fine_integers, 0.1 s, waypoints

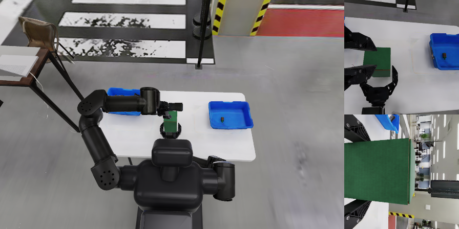R 498 19 102, 99 1 -11, 1 -100 2, 104. L 454 22 294, 34 -26 -91, -94 -1 -34, 32. Camera -150 -28 1323, 50 3 -86, 5 -100 -1
49769,1934,10171,23329,308,20997,10400,45427,2203,29352,-20881,21614,-6579,3167

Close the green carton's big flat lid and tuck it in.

49859,2102,10568,23305,252,21081,10400,45376,2206,29390,-20870,21670,-6497,3126
